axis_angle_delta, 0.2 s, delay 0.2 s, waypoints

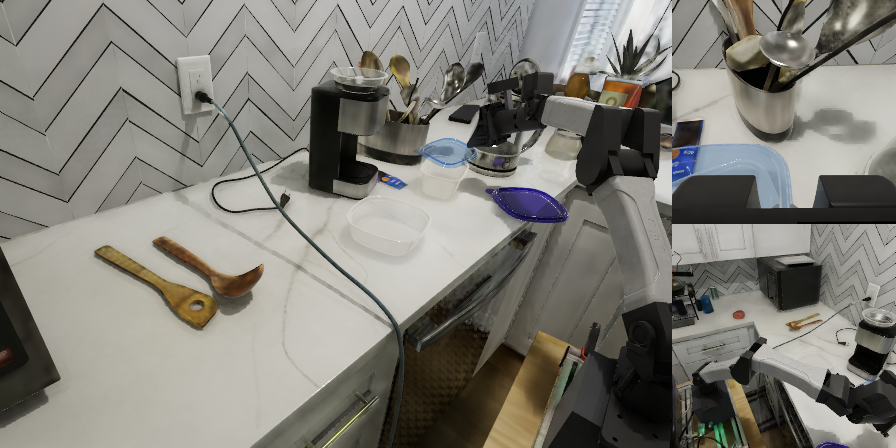R 473 -480 116, 88 -21 -43, -22 -97 4, 8. Camera 146 544 482, 50 -68 -54, -78 -63 7

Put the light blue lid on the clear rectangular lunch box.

position: 0.2 0.7 -2.8; rotation: 0.71 0.61 0.35 2.9; gripper: 0.1
